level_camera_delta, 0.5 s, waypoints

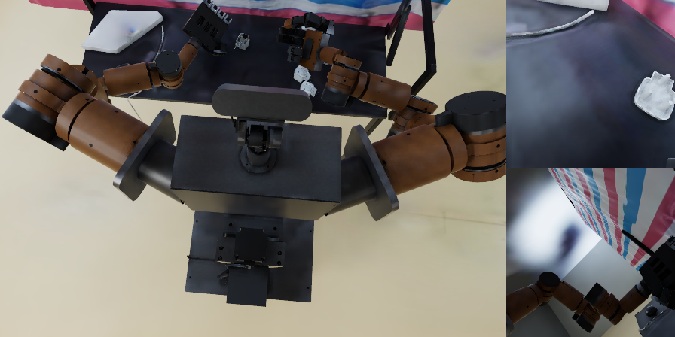R 105 1079 803, -89 -39 21, 39 -92 -6, 18, tips -96 -82 141, -83 -96 141, -59 -113 139, -37 -90 43, -19 -109 36. L -144 1241 899, -20 93 32, -3 -33 94, 12, tips -95 82 140, -82 95 138, -55 106 136, -36 90 44, -19 109 34. Camera 1281, 1 96 27, 100 -1 0

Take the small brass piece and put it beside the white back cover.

R499500500500500500499i500500500m500500500r500500500l499500499 L500518500500500500499t500500500i500500501m500500500r500500500l500500500
